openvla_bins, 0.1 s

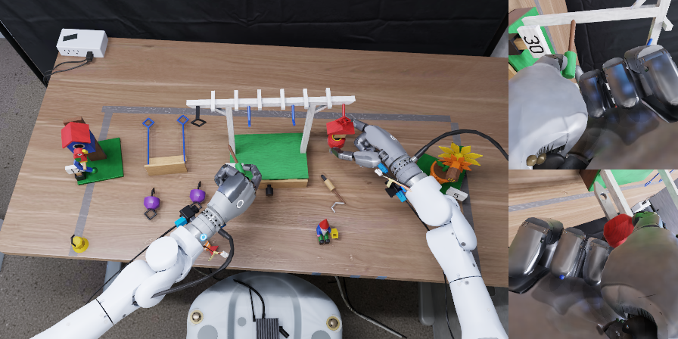R 205 -69 1105, -82 5 57, -24 87 -42, 40, tips -49 -141 236, -47 -191 237, -20 -146 137, 1 -146 132, 19 -154 122. L -33 3 1086, -9 -62 78, 81 -50 -31, 12, tips -30 159 228, -31 180 231, -8 146 136, 12 148 130, 31 153 121. Camera 1133, 0 -43 -90

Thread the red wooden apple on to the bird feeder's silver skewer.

128 128 128 128 128 128 0 128 128 128 128 128 128 128 128 128 128 128 128 128 128 128 139 133 128 127 130 131 0 128 128 128 128 128 128 128 128 128 128 128 128 128 128 128
